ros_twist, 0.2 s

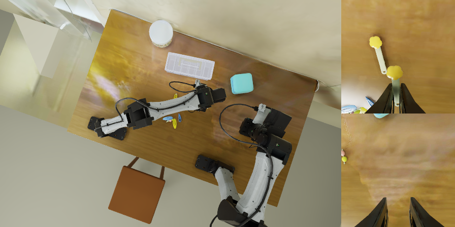R 249 -318 178, 25 1 -97, 1 -100 -1, 27. L 267 -80 48, -3 4 -100, 10 -99 -4, 10. Camera 157 -3 942, 3 2 -100, 34 -94 -1

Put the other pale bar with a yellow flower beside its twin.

right_twist: {linear: {x: 0.000, y: 0.000, z: 0.000}, angular: {x: 0.00, y: 0.00, z: 0.00}}
right_gripper: {position: 0.027}
left_twist: {linear: {x: 0.009, y: 0.014, z: -0.018}, angular: {x: -0.01, y: 0.03, z: -0.01}}
left_gripper: {position: 0.007}
